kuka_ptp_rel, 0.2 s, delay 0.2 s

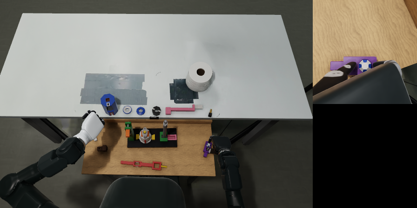R joints -16 -27 4 1 -60 3 42, 432 -290 -41, 15 47 -87, 95 -31 0, 28, tips -17 89 194, -10 133 186, -19 101 133, -40 110 125, -61 122 120. L joints -45 63 -38 -35 65 -4 -50, 438 263 177, 26 23 -94, 67 -75 0, 26, tips 61 96 162, 53 155 157, 50 112 118, 72 114 107, 94 120 97. Camera 77 -37 1145, 44 2 -90, 5 -100 0

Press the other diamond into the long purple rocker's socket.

R: PTP_REL {A1 0.16, A2 0.20, A3 0.10, A4 0.03, A5 -0.20, A6 0.03, A7 -0.16}
R: GRIP(35.7)
L: GRIP(28.3)
